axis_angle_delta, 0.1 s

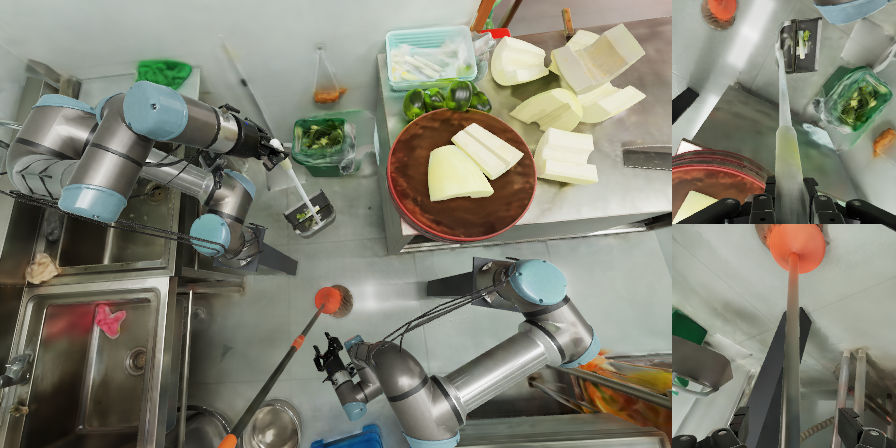R -313 135 -301, 59 59 -55, -80 53 -28, 75. L 201 229 387, 32 -31 -89, 75 66 4, 25. Camera -107 -1 984, 24 11 -97, 15 -99 -8

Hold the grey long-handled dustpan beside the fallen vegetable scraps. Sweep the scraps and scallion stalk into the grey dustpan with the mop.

right position: 0.0 0.0 0.0; gripper: 7.5
left position: 2.2 -3.0 7.0; rotation: 0.26 0.58 0.77 2.6; gripper: 0.0
